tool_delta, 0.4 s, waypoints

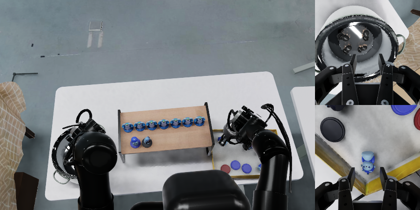R 285 1224 421, -8 99 7, -62 0 -78, 48. L -333 1078 297, -29 96 -1, -63 -19 -75, 44. Camera 1278, -2 90 44, 100 2 0

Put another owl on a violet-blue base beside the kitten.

R502501531500499500496 L500500500500500500501
